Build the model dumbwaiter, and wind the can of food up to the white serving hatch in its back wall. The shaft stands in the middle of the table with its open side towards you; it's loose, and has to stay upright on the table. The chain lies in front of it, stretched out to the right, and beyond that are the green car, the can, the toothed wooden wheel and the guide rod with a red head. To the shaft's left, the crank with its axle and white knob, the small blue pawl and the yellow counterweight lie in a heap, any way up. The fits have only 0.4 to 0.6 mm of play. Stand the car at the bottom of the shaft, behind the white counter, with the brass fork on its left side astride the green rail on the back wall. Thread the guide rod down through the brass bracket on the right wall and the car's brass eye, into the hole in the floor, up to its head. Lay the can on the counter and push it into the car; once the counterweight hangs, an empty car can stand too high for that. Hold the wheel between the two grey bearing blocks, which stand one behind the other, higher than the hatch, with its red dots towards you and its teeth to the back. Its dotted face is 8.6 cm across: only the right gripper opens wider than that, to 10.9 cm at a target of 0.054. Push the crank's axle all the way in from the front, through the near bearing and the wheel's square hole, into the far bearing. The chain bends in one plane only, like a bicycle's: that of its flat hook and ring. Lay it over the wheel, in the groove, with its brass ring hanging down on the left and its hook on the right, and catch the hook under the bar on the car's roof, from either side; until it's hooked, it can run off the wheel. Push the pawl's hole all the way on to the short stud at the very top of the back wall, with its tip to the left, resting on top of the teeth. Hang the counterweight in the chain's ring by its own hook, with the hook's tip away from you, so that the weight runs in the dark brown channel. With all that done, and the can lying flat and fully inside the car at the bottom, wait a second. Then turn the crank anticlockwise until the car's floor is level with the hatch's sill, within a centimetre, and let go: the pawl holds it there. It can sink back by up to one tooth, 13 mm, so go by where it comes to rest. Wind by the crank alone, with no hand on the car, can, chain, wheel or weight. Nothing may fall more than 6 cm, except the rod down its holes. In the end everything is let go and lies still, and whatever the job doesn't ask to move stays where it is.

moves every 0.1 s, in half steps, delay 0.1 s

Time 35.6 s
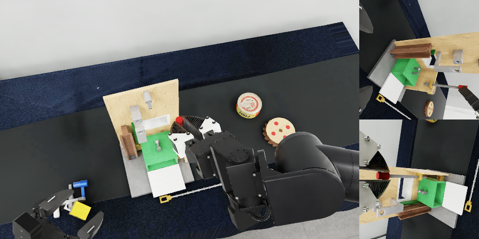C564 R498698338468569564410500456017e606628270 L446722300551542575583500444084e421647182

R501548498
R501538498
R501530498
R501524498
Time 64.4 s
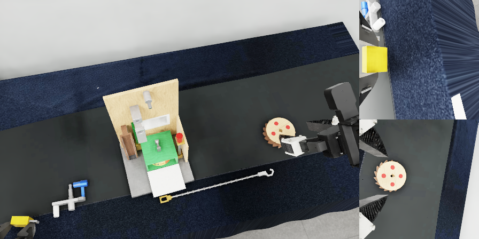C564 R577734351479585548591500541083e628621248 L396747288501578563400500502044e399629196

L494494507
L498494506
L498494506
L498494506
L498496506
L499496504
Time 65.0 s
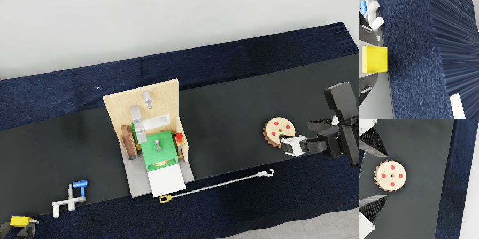C564 R577734351479585548591500541083e628621248 L395747288501577563400499502044e399629196

hold
hold
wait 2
L500506500
L500512500
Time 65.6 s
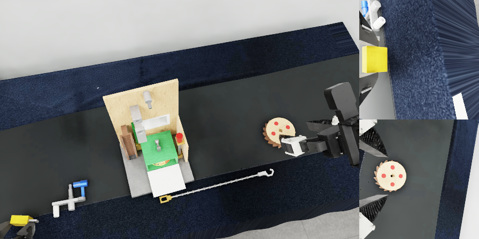C564 R577734351479585548591500541083e628621248 L395747289500577564400499502044e399629196

L501516498498498499490
L501512498
L501510498
L501510498
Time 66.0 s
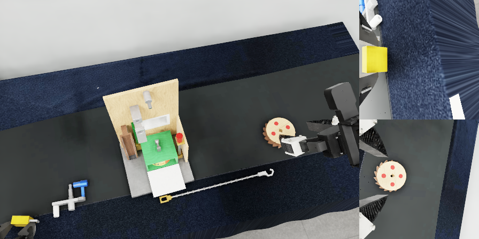C564 R577734351479585548591500541083e628621248 L395749289500577563400499501044e400631197

L502508499
L502504501
hold
hold
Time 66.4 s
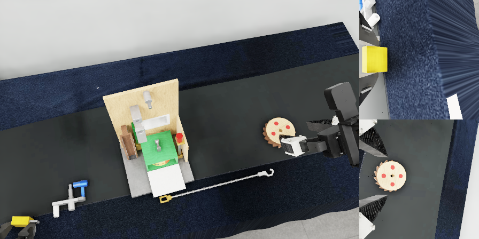C564 R577734351479585548591500541083e628621248 L395750289500578563400499501044e401631197

L504502499
L504502499
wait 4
L500500500500502500518
L500500500500502500518
L498500499500500500516
L499502498498500499508
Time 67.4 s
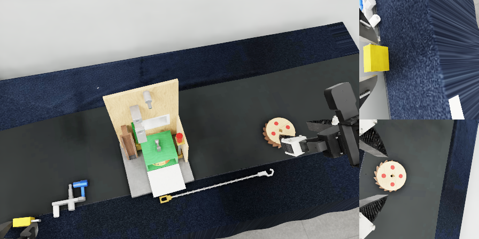C564 R577734351479585548591500541083e628621248 L395750289500577563400499502059e401631198

hold
hold
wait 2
R500500500500498500500 L501490490
R500500500500496500500 L501478482
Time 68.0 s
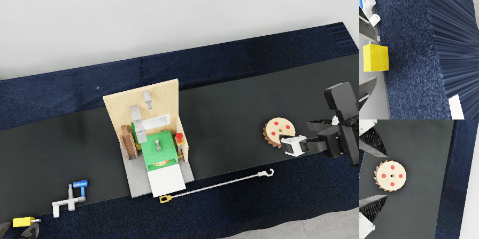C564 R577734351478585548591500541083e628621248 L395750289501578563400500501061e400630197

R504500501502496501500 L505464466499492496500
R505498503502494499500 L511452457501486490500
R504500499501494498500 L525468476502464469500
R502502499498494499500 L535488495500440452500
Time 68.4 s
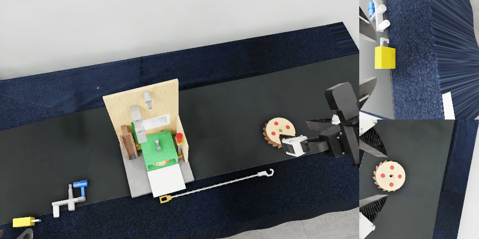C564 R577734351477585548590499544083e628620249 L395742282499578563402510486061e396624191

R503500503500494500500 L540496504501434449500
R505498503500494500500 L535496507503434449500
R504500501500494500500 L534500505503432449500
R505498503500494500500 L534500505503432449500
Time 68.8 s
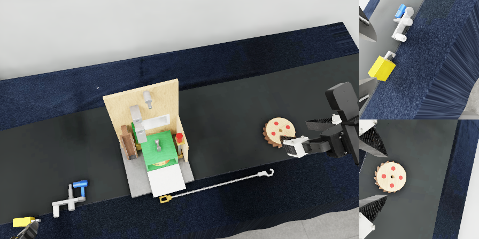C564 R577734351475585547588500547083e628620249 L401741284497577563426541446061e398626187

R504498501500494500500 L534498505506434448500
R503498503501494498500 L534498505506434448500
R503498503 L534498505505432450500
R501498502500494500500 L533496507505432450500
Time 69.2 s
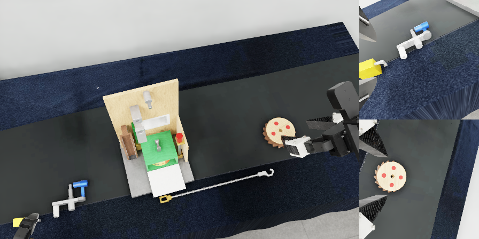C564 R578734351474585546586499551083e628619250 L409741285494577564489563423061e404633182

R502500501500492500500 L534498505506434448500
R506500502500494500500 L531496506508434448500e557544465
R505498503500494500500 L531496506508432448500e567548464
R505498503 L528496505508430446500
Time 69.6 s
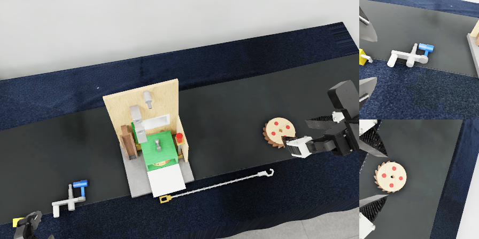C564 R578734351471585544584500554083e628619250 L415741286493577564543560433061e413640178

R503498503502494501500 L525494507509432449500
R502498501500494500500 L525494507509432449500
R506500500501494498500 L528496505509432449500
R503498503500494500500 L523494506509432449500
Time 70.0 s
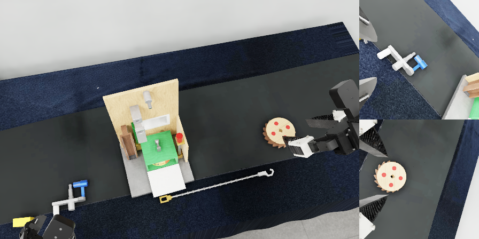C564 R578734351470585543582500557083e628618250 L423740288490576564592532476061e433650173

R504500501500494500500 L522502510510432447500
R503500503 L519506515511430449500
R502500501500494500500 L507520520506458470500
R502498501500492500500 L495528526503486490500e489508532
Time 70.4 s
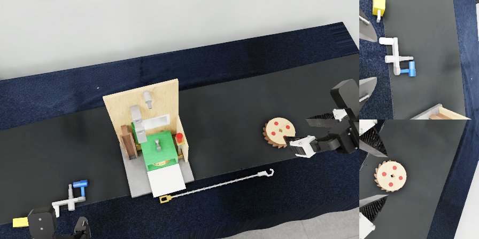C564 R579734351468585542580500560083e628618251 L428742291488576564598500519061e449655175

R503498503 L489514518e471500517
L499506504
hold
hold
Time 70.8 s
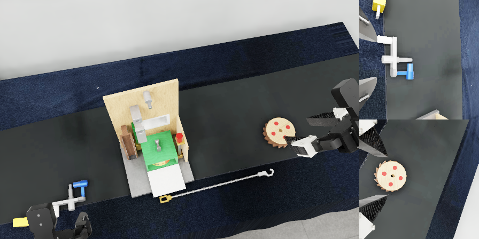C564 R579734352468585542579500562083e628618251 L426744293487576564598499521061e448656178

hold
hold
hold
L496510514499502498468
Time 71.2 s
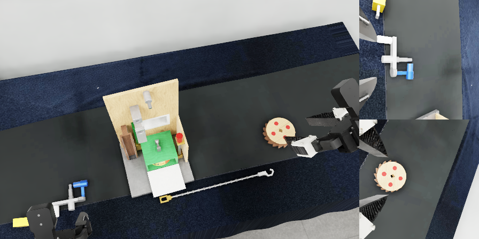C564 R579734352467585542578500562083e628618251 L427744293487576564598499521061e448656179

L494520523497502495468
L491516518497500495475
L494516513499500498490e472498519
L497516512e471496517
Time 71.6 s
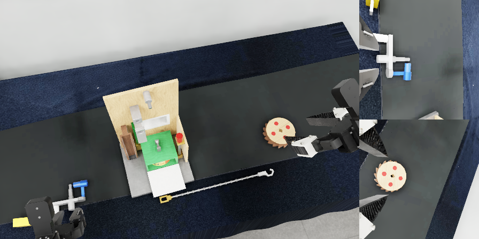C564 R579734352467585542578500562083e628618251 L426748297490577563598496520030e446657183

L497514510
L502512509
L499512510
L499512510
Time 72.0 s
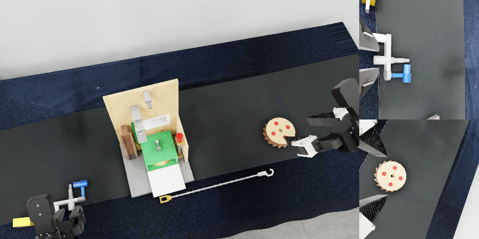C564 R579734352467585542578500562083e628618251 L425750298490577563598497520029e442657186

L500506506e481496507
L501506504e480496507
L498508506
L503506503
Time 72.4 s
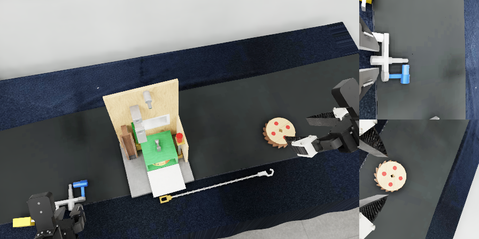C564 R579734352467585542578500562083e628618251 L425752300490577563598497520029e441656188

hold
hold
hold
L502500501501500498471
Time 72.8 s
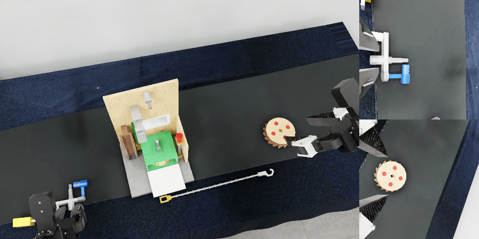C564 R579734352467585542578500562083e628618251 L425752300490577563598497520029e440656188

L500500500500500500471
L500500500500500500481
L500500500500500500485
L500500500500500500485
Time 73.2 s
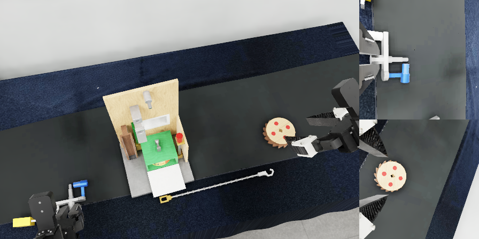C564 R579734352467585542578500562083e628618251 L425752300490577563598496520016e440656188

L500500500500500500485
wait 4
R498504501 L500490500
R497508503 L500480500
R493512504 L500462500
R491512504 L500450500502500499490
R490512506 L538430504511498482490
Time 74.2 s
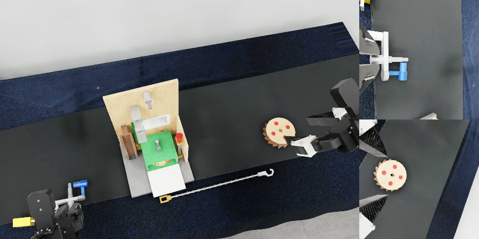C564 R579736353468585542578499562083e627619252 L426745300491577563598496519016e441656184

R490510506 L571418504517494467490
R490510506 L596414503520494458490e515492450
R491512504 L603414502521494454490e517492453
R491512504 L601414502517494453490
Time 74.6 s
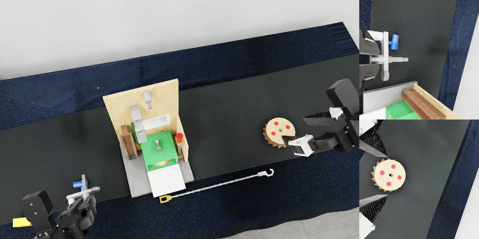C564 R578738354468585542578499562083e625621253 L444728301509568573591465521016e444655177

R491512504 L603414502515496450490
R490510506 L602412504513498450490
R490512506 L600414504511498451490e514494479
R490512506 L604412505509500449490e504496485
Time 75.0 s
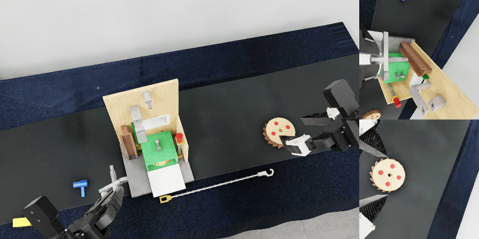C564 R577740355468585542578499562083e624623253 L464713302528555579574436519016e450655172

R491512504 L607416502507504450490
R492510506 L574438524505504464490
R490510506 L538458545502502476490e481512540
R490512506 L506478549501500488490e460508543
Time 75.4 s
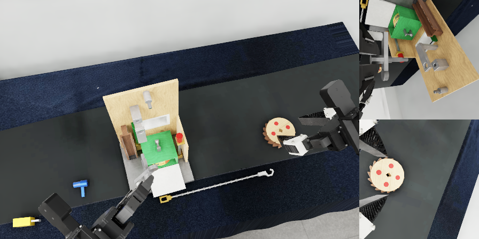C564 R576742356468585542578499562083e622625254 L482698305544540580551415515016e452655172

R491512504 L496494538
R493508502 L497500518
R496502501 L498496506
R496500499
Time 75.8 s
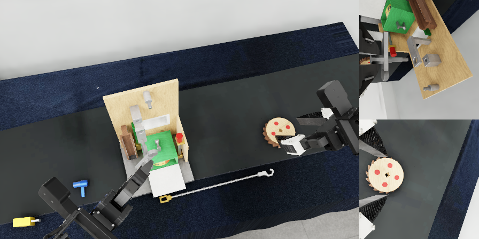C564 R576744357468585542579499562083e620627255 L481696311545539580548414514016e448656178

R496500499
R496500499
R496500499
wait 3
R493514502
R490526506
R493520502
R497514503
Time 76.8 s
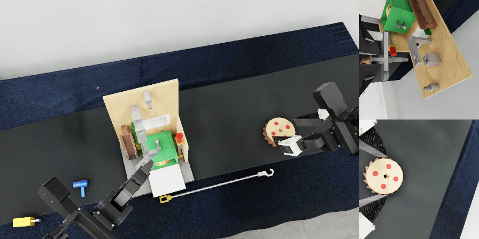C564 R574747357467585542578500562083e618628256 L481696311546539580548414514016e447656178

R498514508
R497512505
R497508503
R501508504
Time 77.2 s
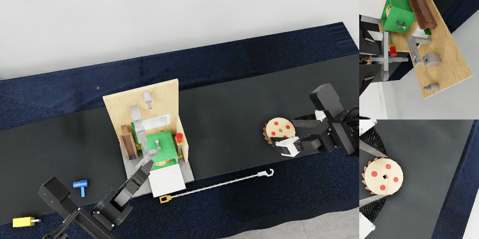C564 R573749358467585542578500562083e616630257 L481696311546539580548414514016e447656178

R499510502
R500510500
R500510500
R500512500
